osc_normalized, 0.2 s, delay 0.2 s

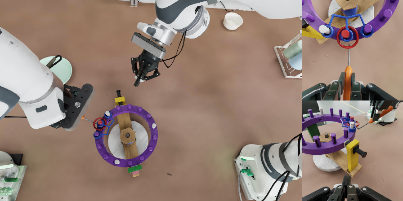R 303 -6 154, -61 43 -66, 57 82 1, 3. L 167 199 178, 0 -8 -100, -92 38 -3, 16. Camera -3 7 706, 38 -11 -92, -4 -99 10

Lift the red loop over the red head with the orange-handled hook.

[0.000, 0.000, 0.000, 0.000, 0.000, 0.000, 0.94, -0.004, -0.011, 0.025, 0.005, 0.015, 0.001, 0.99]
